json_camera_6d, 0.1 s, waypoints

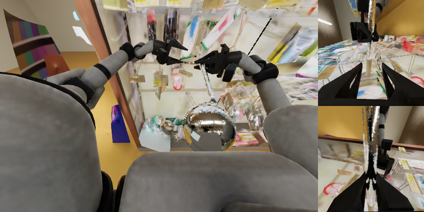R 156 -169 364, -95 -1 31, -22 -67 -71, 18. L 106 -224 396, 97 23 8, -22 67 71, 48. Base. Camera 289, 0 -70 -71
{"right": {"position": [0.156, -0.169, 0.364], "rotation": [-0.215, 0.741, -0.636, -0.223, -0.671, -0.707], "gripper": 0.018}, "left": {"position": [0.106, -0.224, 0.396], "rotation": [-0.111, 0.708, -0.697, -0.222, 0.666, 0.712], "gripper": 0.048}, "base": [0.000, 0.000, 0.000]}

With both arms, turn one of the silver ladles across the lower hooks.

{"right": {"position": [0.179, -0.164, 0.360], "rotation": [-0.306, 0.719, -0.624, -0.218, -0.691, -0.690], "gripper": 0.000}, "left": {"position": [0.107, -0.226, 0.397], "rotation": [-0.008, 0.706, -0.708, -0.221, 0.689, 0.690], "gripper": 0.049}, "base": [0.000, 0.000, 0.001]}
